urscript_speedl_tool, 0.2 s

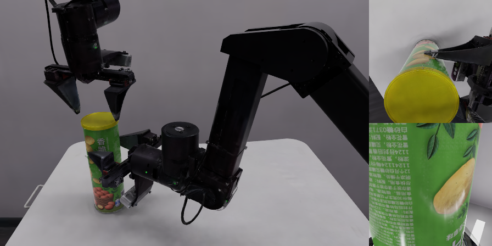R -158 300 526, -86 0 52, -52 1 -86, 65. L -168 221 527, 4 99 10, 93 0 -36, 88. Camera 447, 0 42 91, 100 0 0

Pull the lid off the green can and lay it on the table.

speedl(in_tool([-0.009, 0.000, 0.000, 0.00, -0.09, 0.01]), a=5) # right
rq_move(182) # right
speedl(in_tool([-0.001, 0.002, 0.031, 0.00, 0.00, 0.00]), a=5) # left
rq_move(0) # left
